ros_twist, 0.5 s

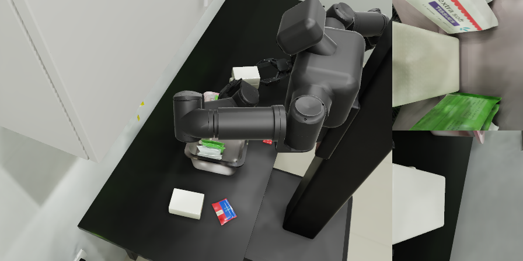R 236 -365 82, 85 43 -29, 45 -89 1, 105. L 331 21 114, 46 7 -88, -14 99 1, 85. Camera 59 803 1167, 23 -55 -80, -92 -39 1

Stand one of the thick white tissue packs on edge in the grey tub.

right_twist: {linear: {x: 0.007, y: 0.003, z: -0.014}, angular: {x: 0.00, y: 0.00, z: 0.00}}
right_gripper: {position: 0.106}
left_twist: {linear: {x: 0.000, y: 0.001, z: -0.010}, angular: {x: 0.00, y: 0.00, z: 0.00}}
left_gripper: {position: 0.063}
